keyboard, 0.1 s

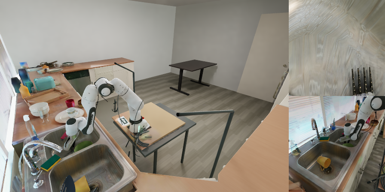R -669 991 946, -26 96 10, 7 -8 99, 28. Camera 814, 0 44 90, 100 0 0

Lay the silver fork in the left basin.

> x28
